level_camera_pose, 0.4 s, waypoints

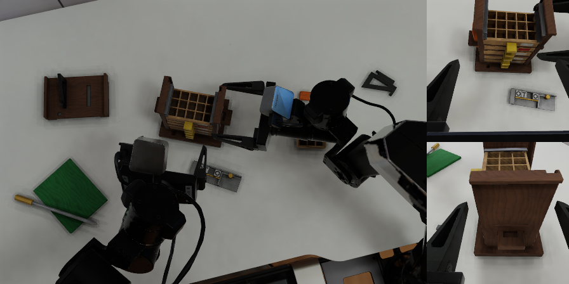R 18 750 207, -97 16 18, 18 0 98, 84. L -65 692 131, 18 53 83, 98 -8 -16, 97. Camera 839, 0 98 20, 100 0 0
R505687302403516518518500598084 L484673283518553583598492484097

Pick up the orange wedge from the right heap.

R513686302405526517518502598085 L484673283518554583598492484097
